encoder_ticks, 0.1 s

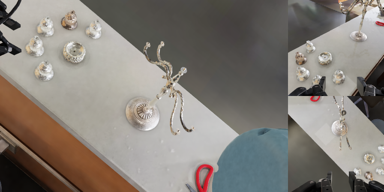R joints 97 -71 61 -80 -90 -13, 600 -214 368, 0 0 -100, -34 94 0, 36. L joints 53 -83 133 -180 -112 -155, 447 122 161, 24 -67 -71, -94 -34 0, 63. Camera 0 -1 847, 50 -25 -83, 15 -92 36
3151,1237,2742,1140,1023,1903,36,2646,1103,3564,-3,768,281,63

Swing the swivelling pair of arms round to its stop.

3151,1239,2733,1147,1023,1903,36,2646,1103,3564,-3,768,281,62
